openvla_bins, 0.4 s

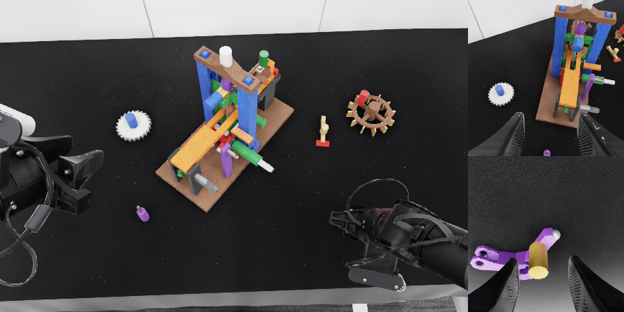R 229 121 684, 9 13 99, -98 -19 11, 37. L -187 -3 468, 38 -33 87, 89 38 -24, 41. Camera 704, -2 -47 -88

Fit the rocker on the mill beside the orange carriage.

128 128 128 128 128 128 97 128 128 128 128 128 128 105
